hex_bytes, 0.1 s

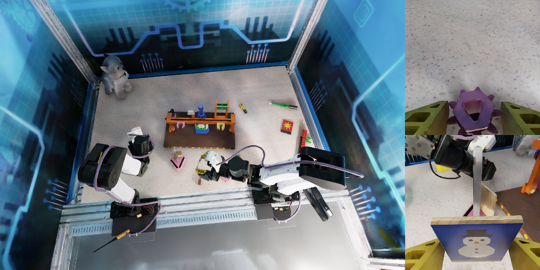R -26 863 317, -90 27 35, 36 -2 93, 51. L -326 954 482, -30 51 81, 93 -1 35, 41. Camera 982, -2 89 47, 100 2 0

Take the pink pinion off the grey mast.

800800800800800800E3B80080080080080080096C
